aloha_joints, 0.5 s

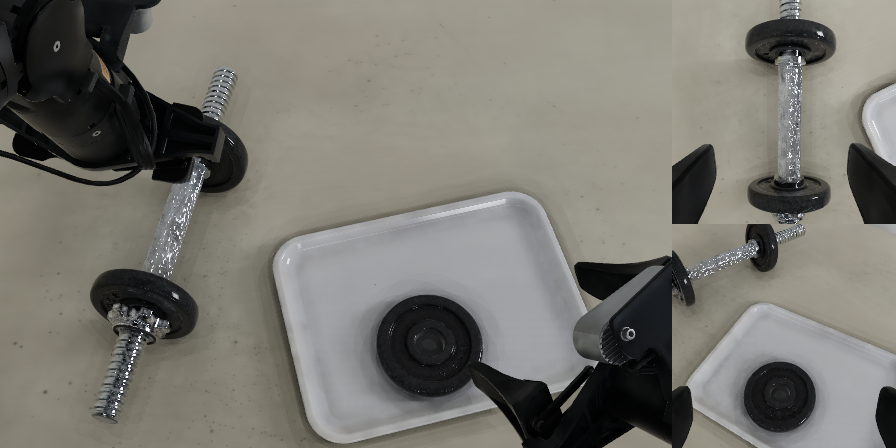R joints 39 49 -17 7 5 -6, 209 -138 184, 64 50 -58, 61 -79 0, 100. L joints -24 100 -79 3 55 -10, 374 142 176, 28 -7 -96, -27 -96 0, 76. Camera 9 15 707, 48 -4 -87, -7 -100 0
[-0.422, 1.742, -1.370, 0.050, 0.968, -0.176, 0.76, 0.677, 0.855, -0.304, 0.113, 0.096, -0.100, 1.00]

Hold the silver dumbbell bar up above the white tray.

[-0.439, 1.800, -1.428, 0.053, 0.996, -0.182, 0.75, 0.676, 0.855, -0.304, 0.132, 0.096, -0.119, 1.00]
